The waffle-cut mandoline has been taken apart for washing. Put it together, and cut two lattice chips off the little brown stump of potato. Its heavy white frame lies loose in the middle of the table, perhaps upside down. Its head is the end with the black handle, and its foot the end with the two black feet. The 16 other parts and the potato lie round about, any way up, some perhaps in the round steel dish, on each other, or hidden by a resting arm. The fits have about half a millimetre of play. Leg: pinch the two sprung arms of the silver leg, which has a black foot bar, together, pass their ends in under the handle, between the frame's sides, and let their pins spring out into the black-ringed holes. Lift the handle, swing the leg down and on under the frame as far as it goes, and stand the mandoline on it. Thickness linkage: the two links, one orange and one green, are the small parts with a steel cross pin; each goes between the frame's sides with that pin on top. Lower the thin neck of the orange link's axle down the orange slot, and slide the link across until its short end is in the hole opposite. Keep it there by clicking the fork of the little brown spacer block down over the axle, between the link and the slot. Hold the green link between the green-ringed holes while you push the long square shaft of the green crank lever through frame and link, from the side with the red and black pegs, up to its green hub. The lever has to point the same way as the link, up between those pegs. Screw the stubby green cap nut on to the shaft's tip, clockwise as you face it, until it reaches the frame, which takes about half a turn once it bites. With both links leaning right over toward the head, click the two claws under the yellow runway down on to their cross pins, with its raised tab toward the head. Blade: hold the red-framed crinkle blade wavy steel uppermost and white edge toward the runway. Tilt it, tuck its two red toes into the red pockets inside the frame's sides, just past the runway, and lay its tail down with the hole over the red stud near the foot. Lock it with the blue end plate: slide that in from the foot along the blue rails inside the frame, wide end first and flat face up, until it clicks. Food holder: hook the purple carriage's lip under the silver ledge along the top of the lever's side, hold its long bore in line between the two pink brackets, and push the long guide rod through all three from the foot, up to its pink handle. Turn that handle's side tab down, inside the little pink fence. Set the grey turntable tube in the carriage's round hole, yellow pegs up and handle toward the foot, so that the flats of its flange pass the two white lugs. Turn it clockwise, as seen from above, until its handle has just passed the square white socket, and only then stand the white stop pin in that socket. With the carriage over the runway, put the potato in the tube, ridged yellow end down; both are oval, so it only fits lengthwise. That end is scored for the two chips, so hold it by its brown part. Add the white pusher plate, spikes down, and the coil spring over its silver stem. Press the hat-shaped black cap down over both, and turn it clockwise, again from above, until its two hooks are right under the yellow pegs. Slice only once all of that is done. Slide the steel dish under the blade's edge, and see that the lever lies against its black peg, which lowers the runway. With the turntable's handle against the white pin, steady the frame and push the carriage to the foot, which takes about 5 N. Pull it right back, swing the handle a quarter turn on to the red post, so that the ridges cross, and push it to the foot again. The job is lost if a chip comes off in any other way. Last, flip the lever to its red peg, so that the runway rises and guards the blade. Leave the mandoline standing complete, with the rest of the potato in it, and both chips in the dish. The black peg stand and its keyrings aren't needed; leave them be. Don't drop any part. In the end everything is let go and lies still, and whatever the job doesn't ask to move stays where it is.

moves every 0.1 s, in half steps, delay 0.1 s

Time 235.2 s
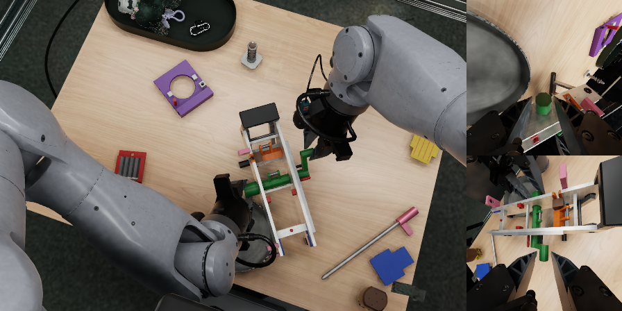C573 R535712314476593471472522594024e571607273 L509721300533572560475445580036e432631294

hold
hold
hold
hold
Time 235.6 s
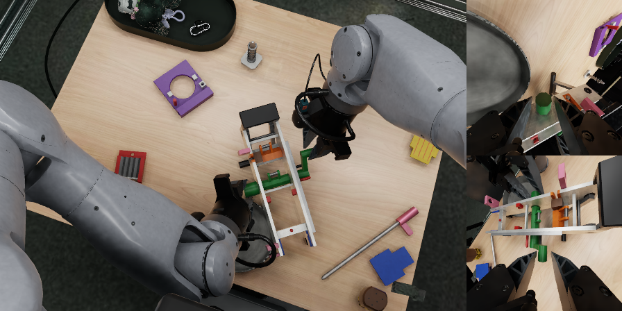C573 R535712314476593471472522594024e570607273 L509721300533572560475445580036e432631294

R506474509
R514446517
R513424520
R507418511
R503416505
